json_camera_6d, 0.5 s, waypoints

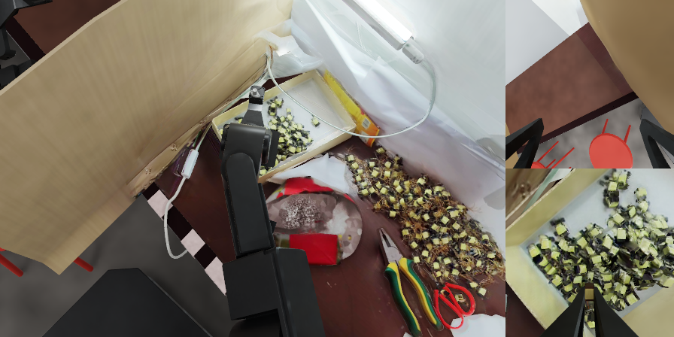R -2 -41 887, 5 1 100, 99 15 -5, 9. L -272 -174 583, 40 -6 91, 22 98 -3, 99. Camera 845, 0 -39 -92
{"right": {"position": [-0.002, -0.041, 0.887], "rotation": [0.152, -0.988, -0.003, 0.987, 0.152, -0.054], "gripper": 0.009}, "left": {"position": [-0.272, -0.174, 0.583], "rotation": [0.889, -0.211, -0.408, 0.218, 0.976, -0.029], "gripper": 0.099}}

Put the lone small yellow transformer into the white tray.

{"right": {"position": [-0.001, -0.035, 0.891], "rotation": [0.147, -0.989, 0.012, 0.987, 0.146, -0.066], "gripper": 0.003}, "left": {"position": [-0.272, -0.172, 0.584], "rotation": [0.888, -0.211, -0.408, 0.218, 0.975, -0.029], "gripper": 0.099}}
